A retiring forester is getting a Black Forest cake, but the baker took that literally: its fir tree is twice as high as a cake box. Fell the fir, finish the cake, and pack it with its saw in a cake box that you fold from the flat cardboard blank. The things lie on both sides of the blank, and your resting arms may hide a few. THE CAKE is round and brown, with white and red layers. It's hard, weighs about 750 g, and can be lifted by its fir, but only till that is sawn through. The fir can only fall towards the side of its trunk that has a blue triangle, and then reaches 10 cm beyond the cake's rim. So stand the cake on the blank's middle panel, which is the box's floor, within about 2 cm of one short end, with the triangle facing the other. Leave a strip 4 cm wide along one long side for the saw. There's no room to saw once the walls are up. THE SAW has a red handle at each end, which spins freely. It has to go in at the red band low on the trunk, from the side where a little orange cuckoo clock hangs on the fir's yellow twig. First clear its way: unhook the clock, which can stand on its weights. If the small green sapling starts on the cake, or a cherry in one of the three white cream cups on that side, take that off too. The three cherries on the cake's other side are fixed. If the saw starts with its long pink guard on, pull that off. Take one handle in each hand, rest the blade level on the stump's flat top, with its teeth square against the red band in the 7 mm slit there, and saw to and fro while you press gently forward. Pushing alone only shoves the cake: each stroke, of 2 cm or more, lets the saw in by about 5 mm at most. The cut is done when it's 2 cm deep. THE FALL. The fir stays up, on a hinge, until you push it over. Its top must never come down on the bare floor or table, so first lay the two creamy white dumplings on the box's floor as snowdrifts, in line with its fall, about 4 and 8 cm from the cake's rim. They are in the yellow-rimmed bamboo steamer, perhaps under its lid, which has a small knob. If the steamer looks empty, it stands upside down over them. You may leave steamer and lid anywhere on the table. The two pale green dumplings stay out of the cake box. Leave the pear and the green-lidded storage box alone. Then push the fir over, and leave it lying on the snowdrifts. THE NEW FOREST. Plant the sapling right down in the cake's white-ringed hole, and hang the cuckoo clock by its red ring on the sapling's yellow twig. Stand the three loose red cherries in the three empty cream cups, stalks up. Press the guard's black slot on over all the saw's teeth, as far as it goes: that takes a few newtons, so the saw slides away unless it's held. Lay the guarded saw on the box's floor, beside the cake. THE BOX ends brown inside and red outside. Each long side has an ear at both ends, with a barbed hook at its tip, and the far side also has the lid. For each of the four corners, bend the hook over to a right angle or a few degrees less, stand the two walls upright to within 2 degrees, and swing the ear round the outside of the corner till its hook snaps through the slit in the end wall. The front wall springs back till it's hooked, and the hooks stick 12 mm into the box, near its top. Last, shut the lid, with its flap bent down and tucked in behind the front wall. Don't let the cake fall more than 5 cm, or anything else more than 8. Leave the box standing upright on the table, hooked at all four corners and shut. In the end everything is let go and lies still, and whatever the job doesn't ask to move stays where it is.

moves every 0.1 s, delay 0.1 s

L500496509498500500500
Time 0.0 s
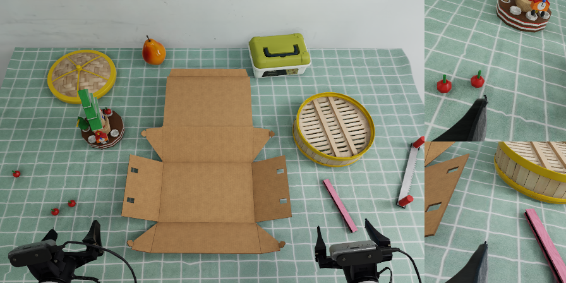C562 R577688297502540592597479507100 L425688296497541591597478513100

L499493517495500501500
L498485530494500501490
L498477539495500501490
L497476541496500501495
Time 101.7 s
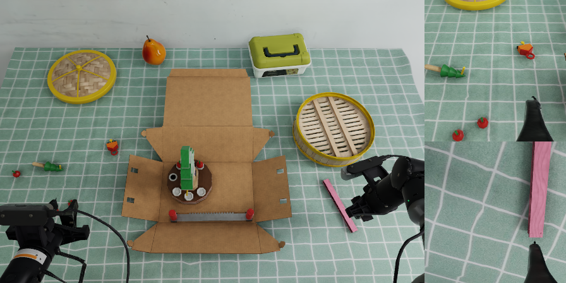C562 R593693306500600499594500534036 L427666304500552585600501500035

hold
R500508499
R500516498
R500527498501499500500
R501532500
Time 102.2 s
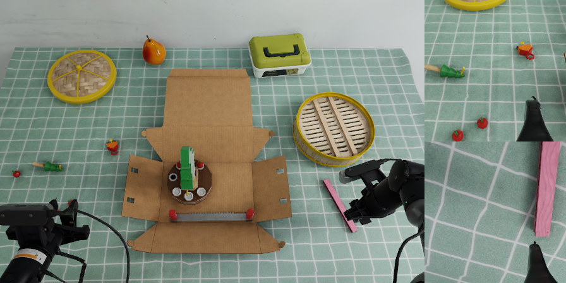C562 R592697304500600497594501534036 L427666304500552585600501500035

R501525502
R502521504
R502519505
R502518505
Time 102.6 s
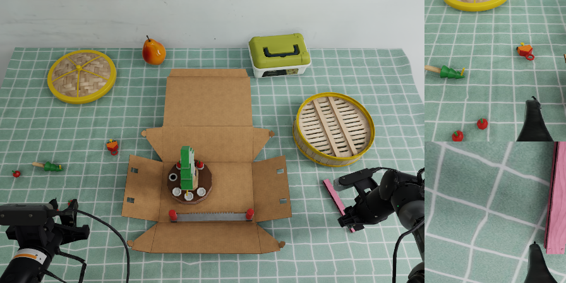C562 R592706303500600497594501534036 L427665304500552585600501500035

R501516504
R501512504
R501510504
R501509504
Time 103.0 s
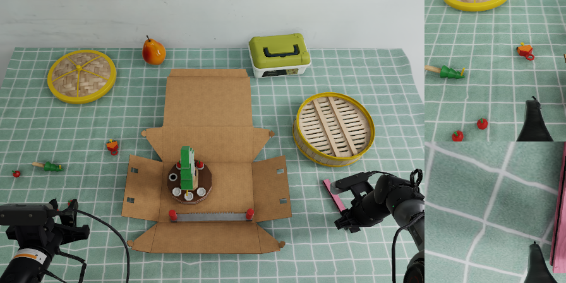C562 R592711303500600498594501534036 L427665304500552585600501500035

R501508503
R501508503
R501508503
R501505504
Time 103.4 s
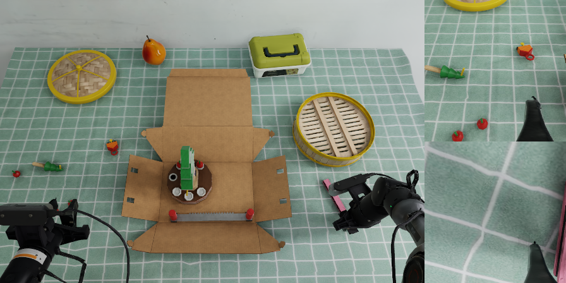C562 R592714303500600498594501534036 L427665304500552585600501500035

R501502504
R501501503
R501500503
R501500503
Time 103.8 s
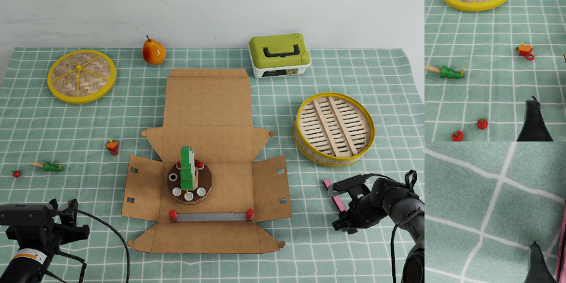C562 R592715304500600498594501534036 L427665304500552585600501500035

R501500502
hold
hold
hold
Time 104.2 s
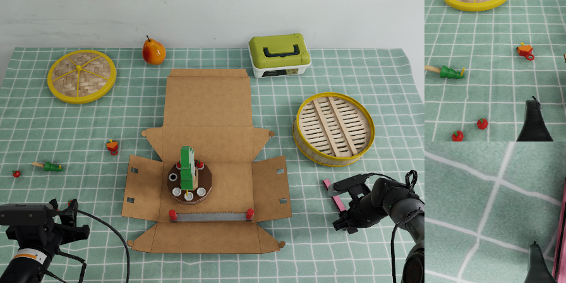C562 R593715304500600499594500535036 L427665304500552585600501500035

hold
R499500500500500500464
R499500500500500500464
R500500500500500500480
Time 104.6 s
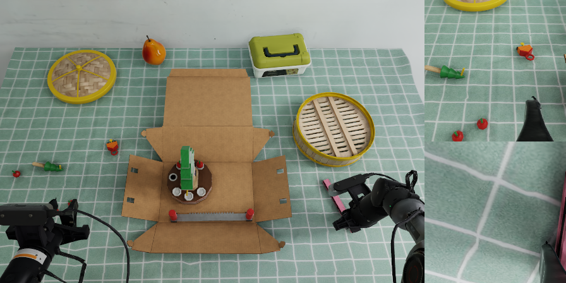C562 R593715304500600499594500535018 L427665304500552585600501500035

R500500500500500500487
R499500500500500500487
R499500500500500500487
R500493500
R500486500
R500475500
R500465501
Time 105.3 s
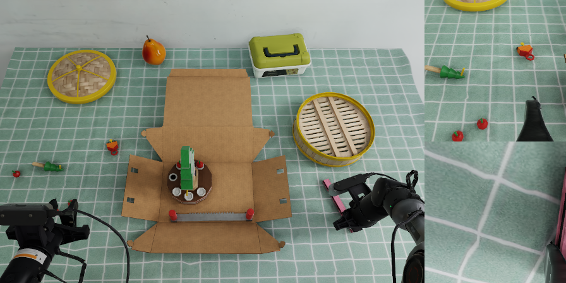C562 R593713304500600499594500535015 L427665304500552585600501500035

R500466501
R500471500
R500482499
R500489499
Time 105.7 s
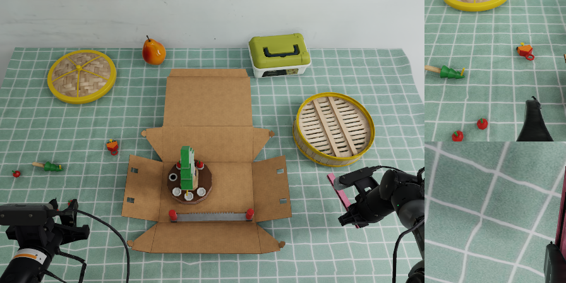C562 R593705305500600499594500535015 L427665304500552585600501500035

R500493500
R500494501
R500494501
R500495501
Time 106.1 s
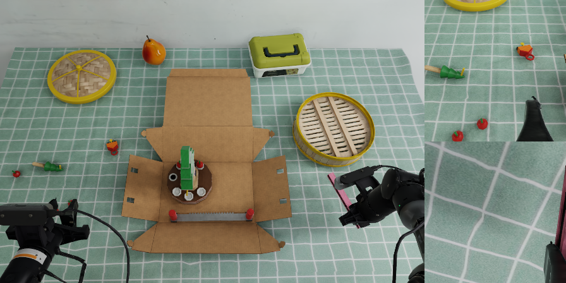C562 R593703304500600499594500535015 L427665304500552585600501500035

R500497500
hold
hold
hold
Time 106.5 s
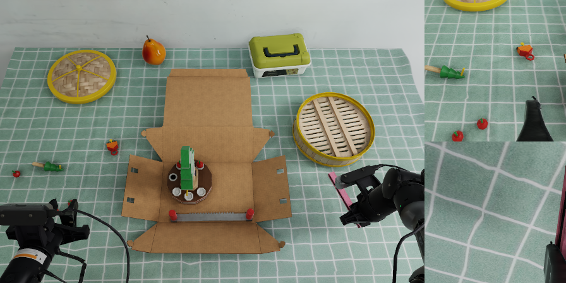C562 R593702304500600500594500535015 L427665304500552585600501500035

hold
R492497503499496500490
R483494507498492500490
R472492511498488501490
R466492513497485501490
R468494511496487501490
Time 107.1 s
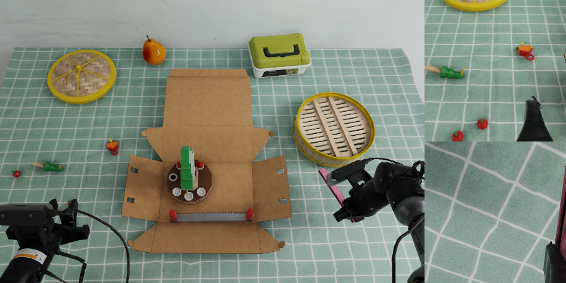C562 R587700308500600500590500544015 L427665304500552585600501500035

R466496511496487501490
R464497512496486501490
R465498512497486501490
R464498512497485501490
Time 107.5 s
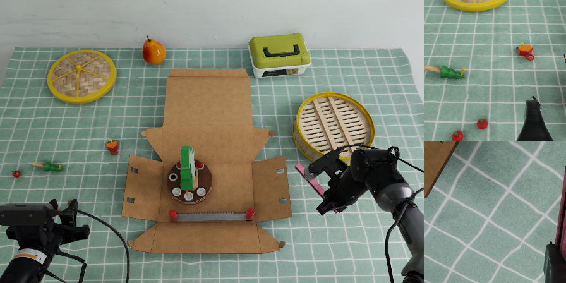C562 R576697312500600497581502559015 L427665304500552585600501500035

R461498511498483501490
R467499509498486501490
R466499508499485501490
R463499508499482501490
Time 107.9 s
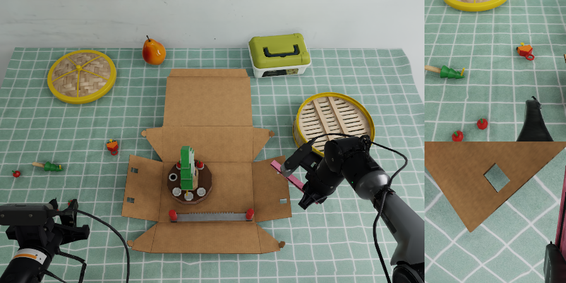C562 R564695317500600497569502572015 L427665304500552585600501500035

R472500505499486501490
R471500504500484501490
R467500504501481500490
R460500504502478500490
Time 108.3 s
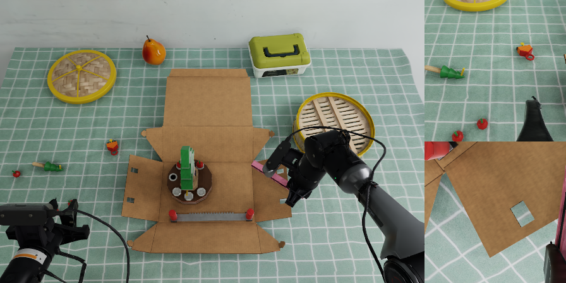C562 R554694320499600498556502583015 L427665304500552585600501500035

R458501502503477500490
R458504500503478499490
R457507499503478499490
R470507500502484498490
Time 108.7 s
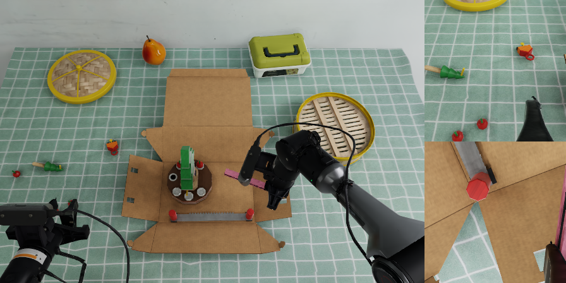C562 R540693319499600501534500594015 L427665304500552585600501500035

R471512500502485498490
R468516499502485498490
R472516499502487499490
R474517498501488499490
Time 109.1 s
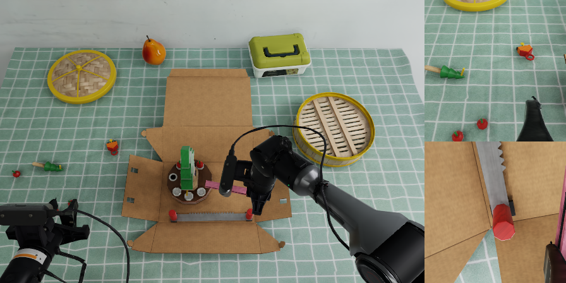C562 R529696318501600501518498598015 L427665304500552585600501500035

R477518499501489499490
R479518499501490499490
R482516499501491499490
R485513500501492499490
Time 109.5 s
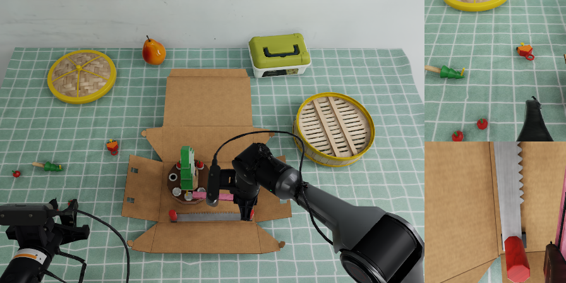C562 R522701316502600501507499600015 L427665304500552585600501500035

R489510502501494500490
R491509502501495500490
R492509502501495500490
R492510501500495499490
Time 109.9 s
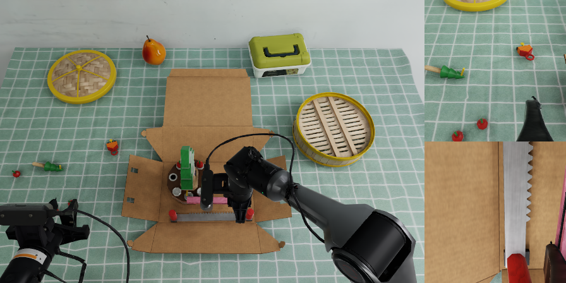C562 R519703316502600501502499600015 L427665304500552585600501500035

R492510501500495499490
R492510501500495500490
R494509501501496500490
R495507502501497500490
